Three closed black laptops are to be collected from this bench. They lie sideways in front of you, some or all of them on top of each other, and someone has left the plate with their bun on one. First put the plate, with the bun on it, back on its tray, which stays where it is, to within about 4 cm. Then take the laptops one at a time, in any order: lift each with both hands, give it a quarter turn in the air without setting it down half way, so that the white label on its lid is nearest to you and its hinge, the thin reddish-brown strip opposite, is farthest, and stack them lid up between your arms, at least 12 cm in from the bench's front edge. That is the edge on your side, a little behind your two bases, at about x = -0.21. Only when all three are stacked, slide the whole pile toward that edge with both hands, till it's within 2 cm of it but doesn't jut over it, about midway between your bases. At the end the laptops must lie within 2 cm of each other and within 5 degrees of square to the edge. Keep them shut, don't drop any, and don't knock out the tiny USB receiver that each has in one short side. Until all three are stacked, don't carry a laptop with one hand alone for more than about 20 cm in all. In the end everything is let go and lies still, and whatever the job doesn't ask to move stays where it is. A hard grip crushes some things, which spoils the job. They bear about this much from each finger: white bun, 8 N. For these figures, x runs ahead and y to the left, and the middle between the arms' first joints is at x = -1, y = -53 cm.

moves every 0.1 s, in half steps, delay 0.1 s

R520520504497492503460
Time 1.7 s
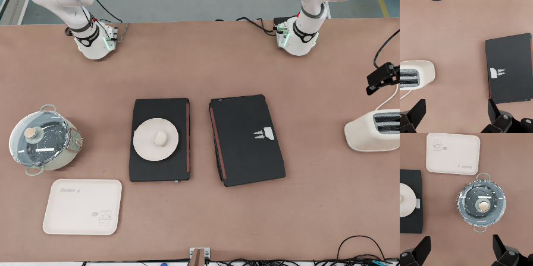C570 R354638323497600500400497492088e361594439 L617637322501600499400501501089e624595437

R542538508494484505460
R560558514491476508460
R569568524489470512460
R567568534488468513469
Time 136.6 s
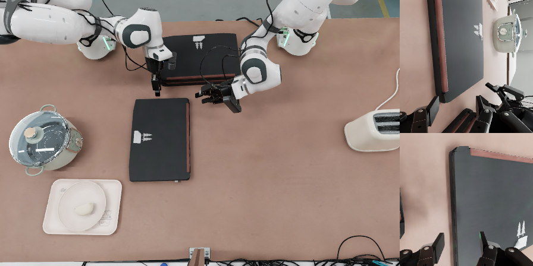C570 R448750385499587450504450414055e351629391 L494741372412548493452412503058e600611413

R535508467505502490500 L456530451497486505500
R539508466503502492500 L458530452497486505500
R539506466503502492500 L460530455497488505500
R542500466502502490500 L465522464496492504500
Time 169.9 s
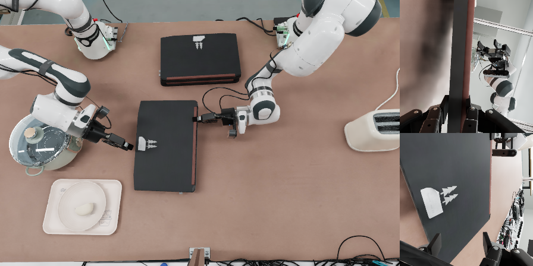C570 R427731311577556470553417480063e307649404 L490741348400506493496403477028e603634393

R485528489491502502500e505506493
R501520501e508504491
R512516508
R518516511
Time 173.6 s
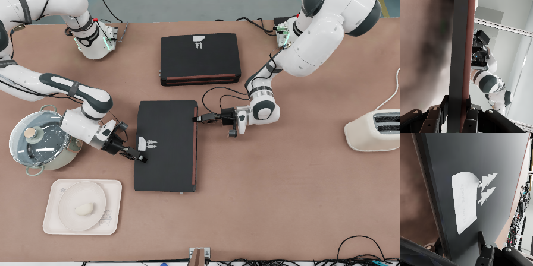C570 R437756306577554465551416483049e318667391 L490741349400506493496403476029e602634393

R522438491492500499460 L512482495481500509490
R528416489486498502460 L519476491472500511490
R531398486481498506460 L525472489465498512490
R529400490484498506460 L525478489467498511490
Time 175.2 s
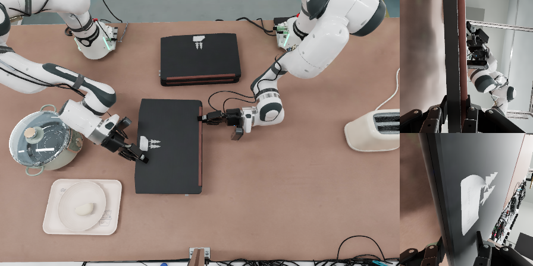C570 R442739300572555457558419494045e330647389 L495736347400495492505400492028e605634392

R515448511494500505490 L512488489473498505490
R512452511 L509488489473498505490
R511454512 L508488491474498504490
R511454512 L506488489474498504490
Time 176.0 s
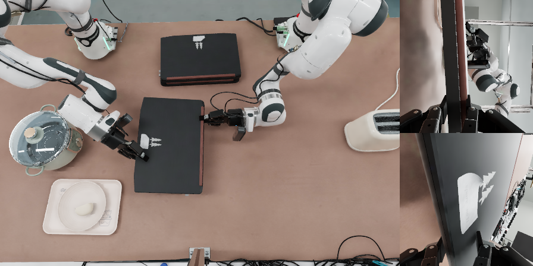C570 R444733301570555455560420496045e334640390 L497734346401493492507400502029e606634392

R505496506 L495500491493498501490
R505504503 L495502491
R505508503 L495502491
R507508502 L495502491
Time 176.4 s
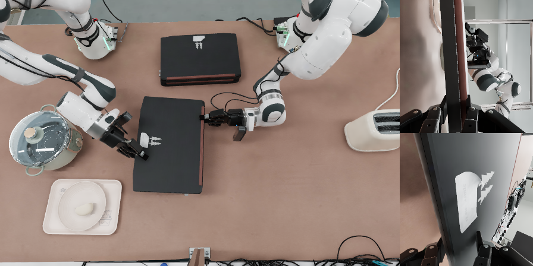C570 R444731302570556455561421496045e335637391 L497734347401492492508400504029e607634391

R506508500 L495502491
R506508500 L495502491
R506508500 L495502491
R506508500 L495502491
R506508500 L495502491
R506508500 L495502491
R513496497 L502492485
R520482490500498500490 L508482479500498503490
R537464481501498504490 L523468469500498506490
R550448472501498507490 L537456460499498508490
R563434463501498510490 L548446452501498510490
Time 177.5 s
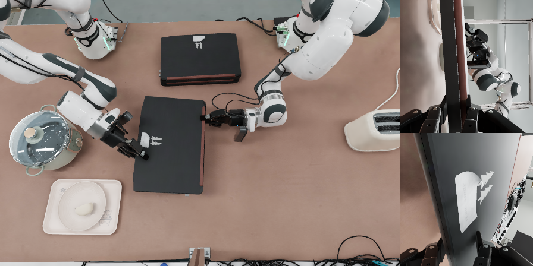C570 R446728301569557455562422496044e338634392 L500733345401489493510401505029e609634391

R574428456499498511490 L556440448501498510490
R565438459501498510490 L547444453504498507490
R568442459499498508490 L547442453505498506490
R566446460501498510490 L545442455507498505490
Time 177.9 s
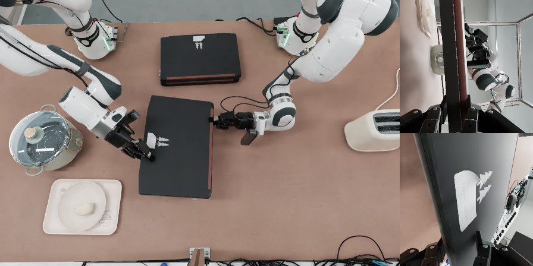C570 R453719297566560454566425496044e346628393 L507727341402483493516402508029e613634390

R568450459502498509490 L547444456507498505490
R575448461501498510490 L552442456507498505490
R580446464501498510490 L555440459507498505490
R580448464499498508490 L555440462507498505490
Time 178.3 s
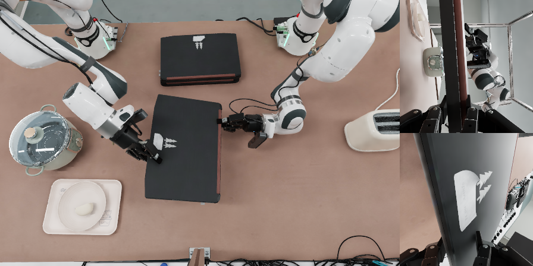C570 R463708292562563454570428496044e355622396 L517720336403478494522403509029e618631391

R589440474501502510490 L567432465507502505490
R596434482501506510490 L580426464508506506490
R589438501501516510490 L584428466510516505490
R580442518501524510490 L584432466510522505490
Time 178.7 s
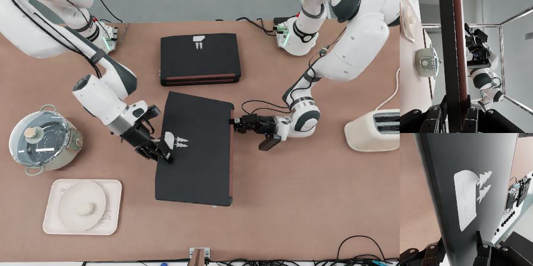C570 R473699291559565452572431495044e366617400 L527713334404474497526404509029e623629392

R559456528502528509490 L569442469508528503490
R542468532502528509490 L550452469508528503490
R526484536502528506490 L531466472508528501490
R516500536502528506490 L519480473508528501490
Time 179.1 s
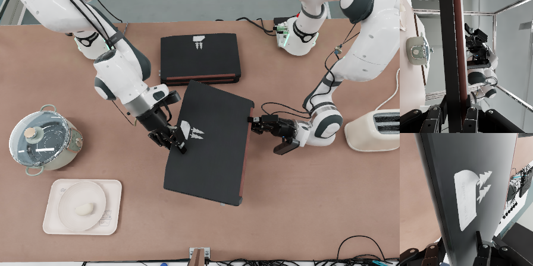C570 R484688299549567443572433483043e382608414 L544704333405471512530405504029e629629392

R510512539502528506490 L511492477507528499490
R512520540501526507490 L507500478507528499490
R512522540499524508490 L503502479507526499490
R510524539499524508490 L501504480507526499490
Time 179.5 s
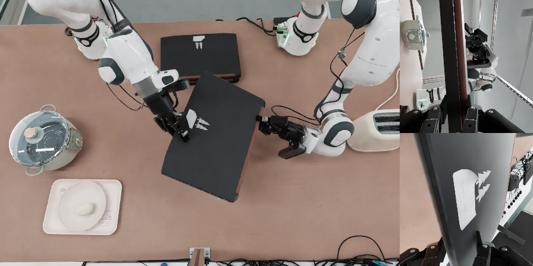C570 R485686307542567439568432472043e388604425 L549702333407471524530405499029e630632390

R512524540498524510490 L498502483506524498490
R512522540496524511490 L497502484504524496490
R510522545494524511490 L495502486502526496490
R508522549494524511490 L492502485500526497490
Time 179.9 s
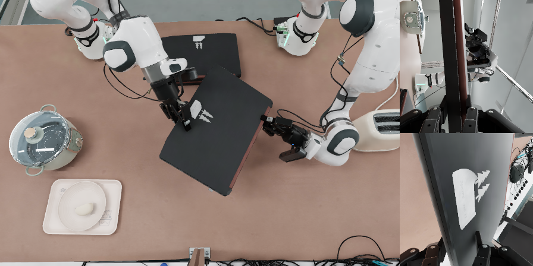C570 R486687318534568435562432461043e391601433 L553702334411471536528404494029e631637388

R506524556491526511490 L488504489499528496490
R506526561489528512490 L485506492497530497490
R502522538488520513490 L477506489497522497490
R498522537486518515490 L472508490497522497490
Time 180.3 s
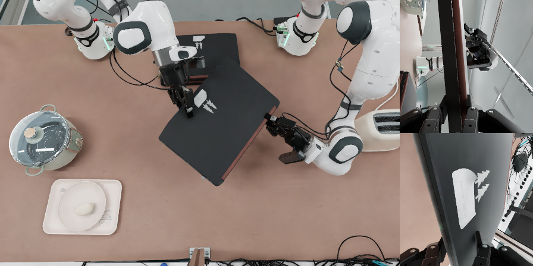C570 R488689331525568431553431450043e391599440 L557702336417474550524404490029e631642385

R496524535486518515490 L469510492495522497490
R496524535485516516490 L468510494495520497490
R497526542484518515490 L467512499495522497490
R497528545482518516490 L466512504495522497490
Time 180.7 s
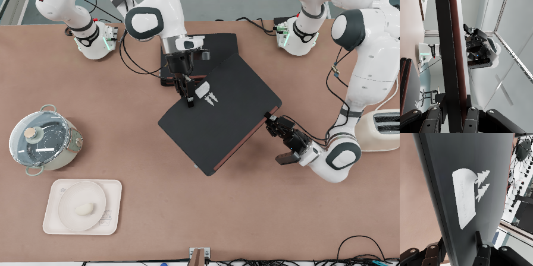C570 R489693342517568428544430444043e390597444 L558704338424477560521403489030e629648383

R497528545482518516490 L466514504493522495490
R497530545482518516490 L463514506493522495490
R496530544481516514490 L461516508492522497490
R496528538479514516490 L461516508492520497490
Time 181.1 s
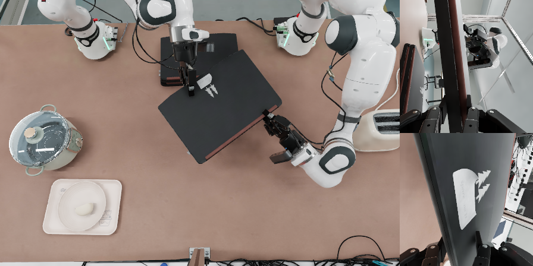C570 R489698356508566425534428440043e390597448 L557706342432481571516402489030e626652382

R496530538479514516490 L461516510492520497490
R498532540481514517490 L464518513492520497490
R499534535481514517490 L467520514492518497490
R502536536481514517490 L468522518492518497490
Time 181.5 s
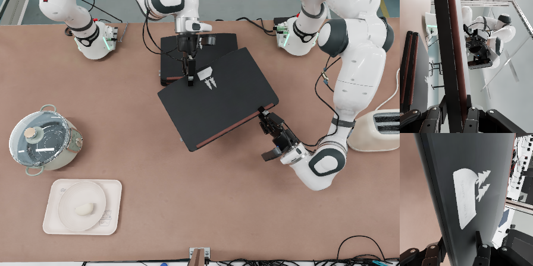C570 R488703369501562422525424440043e392597452 L554709347441486579512401492030e622655381

R502540538482514519490 L469526522492516497490
R501540537482514519490 L470526524492516497490
R500540540482514522490 L470526526490516498490
R502540541482516522490 L470526529490516498490
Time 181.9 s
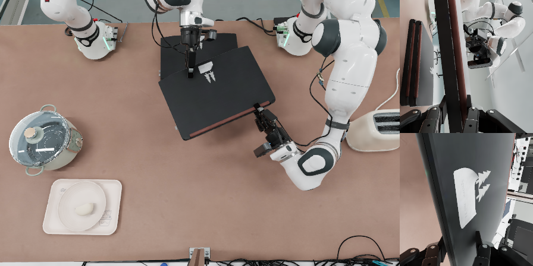C570 R488709384494559419516421441043e397599455 L551712353450491586509401495030e616656381

R502540538482516522490 L471526531490516498490
R500542540482516522490 L472526532490514498490
R499544541482516522490 L472526535490514498490
R499542541482516522490 L472526538490512498490
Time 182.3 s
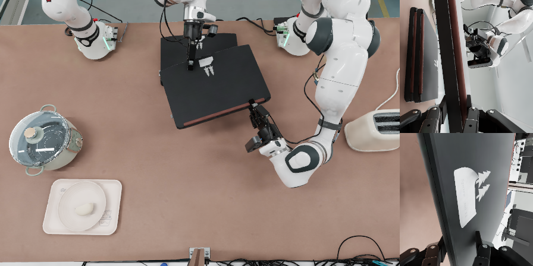C570 R488714394489556418510419443043e402602458 L548715358458495591508400498030e612656382

R499544544482516522490 L473524542489512496490
R498544549482518522490 L474524549487512498490
R497542548482516522490 L476520551487512498490
R497540551483516523490 L477518555489510496490
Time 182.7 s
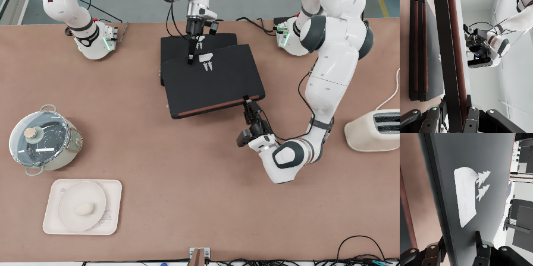C570 R487721408481552417505416446043e409606463 L543721366467500594508400502030e607655383

R497538554484516522490 L475518559489510496490
R497536554486516523490 L478516560490510495490
R494536556487516522490 L476518564492508497490
R493536559489516523490 L476520567492508497490
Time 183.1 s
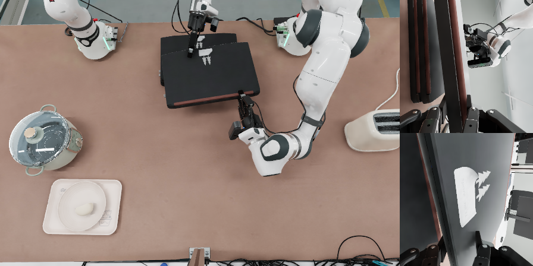C570 R486726421475550417500414448043e415611467 L539724375474503597508400505030e603653385

R492534558490516522490 L477520568495508497490
R489534560491516524490 L477520571495508497490
R488532562491514524490 L476518572495508497490
R486532560491514524490 L477518571495506497490
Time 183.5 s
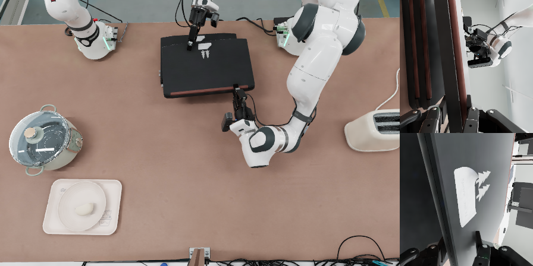C570 R485731434470549418497414449043e419616471 L535728385480503598508400505030e599650387

R485530561491514524490 L477516574495506497490
R485530564491514524490 L477514576495506497490
R484528560493512522490 L480512574495504497490
R482526558493510522490 L482510577495502497490
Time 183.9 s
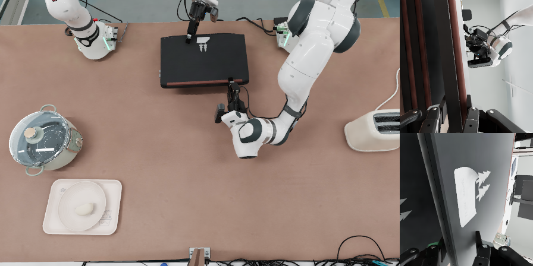C570 R484734445466549420495414449043e422619475 L531731394485504599509400505030e595649389

R481524554493508522490 L485506574495500497490
R482520543493506522490 L489504569495498497490
R482518534493504522490 L493500559495496497490
R483514523493504522490 L496496549495496497490
